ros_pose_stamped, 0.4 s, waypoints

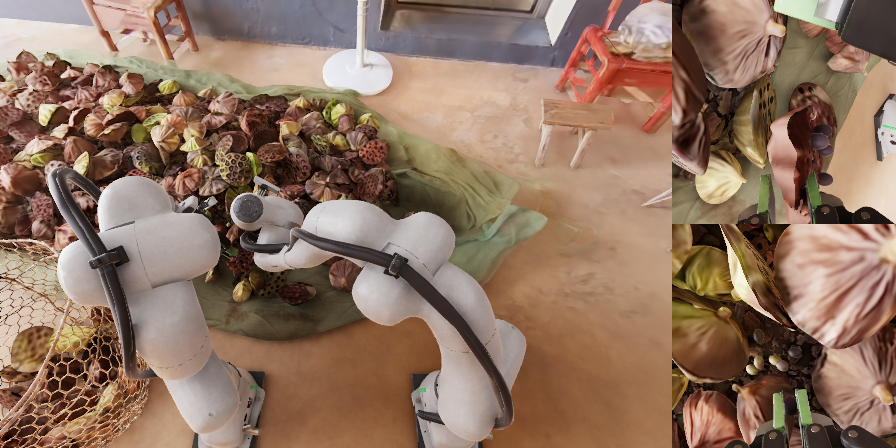R 491 285 178, 46 22 -86, -22 -91 -35, 11. L 376 333 169, -15 -70 -70, -15 -68 71, 25. Camera -144 -5 1153, 54 1 -84, 2 -100 -1
right_pose: {position: {x: 0.4906, y: 0.2854, z: 0.1781}, orientation: {x: -0.953, y: 0.151, z: -0.217, w: 0.150}}
right_gripper: {position: 0.0110}
left_pose: {position: {x: 0.3761, y: 0.3332, z: 0.1691}, orientation: {x: 0.917, y: -0.098, z: -0.040, w: 0.385}}
left_gripper: {position: 0.0254}

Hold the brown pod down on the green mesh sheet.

right_pose: {position: {x: 0.4999, y: 0.2960, z: 0.1663}, orientation: {x: -0.945, y: 0.155, z: -0.237, w: 0.163}}
right_gripper: {position: 0.0000}
left_pose: {position: {x: 0.3754, y: 0.3466, z: 0.1671}, orientation: {x: 0.923, y: -0.105, z: -0.039, w: 0.369}}
left_gripper: {position: 0.0000}
